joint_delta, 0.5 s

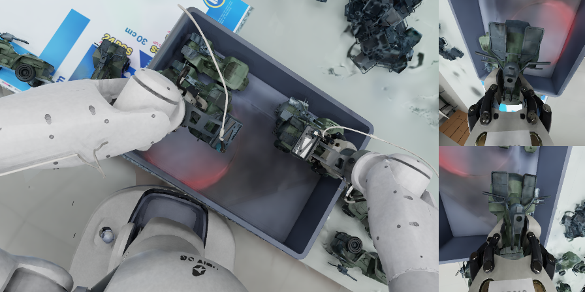R joints 64 -92 -98 -108 7 -37 -20, 437 -186 175, 25 38 -89, 97 -18 19, 32. L joints -52 -52 46 -115 8 -32 -33, 403 109 229, 26 -27 -93, -93 19 -32, 26. Camera 273 104 956, 11 -11 -99, 34 -93 14

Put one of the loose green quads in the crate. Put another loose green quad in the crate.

R399527510493487602502468 L500500500500500500500474
